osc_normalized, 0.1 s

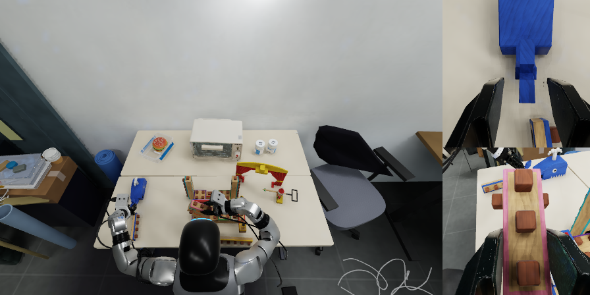R 238 18 191, 11 93 -36, 98 -16 -11, 31. L 314 389 59, 71 2 -71, 2 -100 0, 37. Camera -111 -44 1030, 63 -2 -78, -2 -100 1

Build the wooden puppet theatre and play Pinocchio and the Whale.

[0.012, 0.053, -0.051, -0.149, -0.042, 0.047, 0.58, 0.000, 0.000, 0.000, 0.000, 0.000, 0.000, 0.10]
